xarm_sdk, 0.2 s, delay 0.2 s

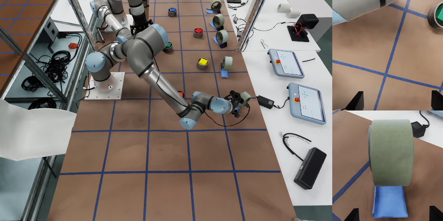R 846 -591 44, 54 39 -75, 58 -81 -1, 88. L 291 -185 257, 11 -1 -99, 95 30 11, 88. Camera 430 -1154 989, -1 50 -86, 100 0 -1
right.set_servo_cartesian([845.8, -590.6, 43.8, -179.3, -41.8, 35.1])
right.set_gripper_position(850)
left.set_servo_cartesian([291.1, -185.0, 256.8, 173.9, 2.5, 107.2])
left.set_gripper_position(850)

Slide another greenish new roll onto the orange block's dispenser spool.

right.set_servo_cartesian([834.2, -597.7, 61.9, -179.4, -41.9, 35.1])
left.set_gripper_position(847)
